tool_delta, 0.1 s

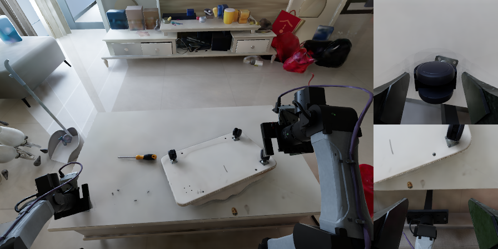R 303 504 335, -1 90 44, 100 -1 4, 87. L -459 776 241, -11 91 41, 96 -1 29, 76. Camera 800, -1 73 68, 100 1 0

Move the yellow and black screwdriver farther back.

R500500500 L529507462498501505501
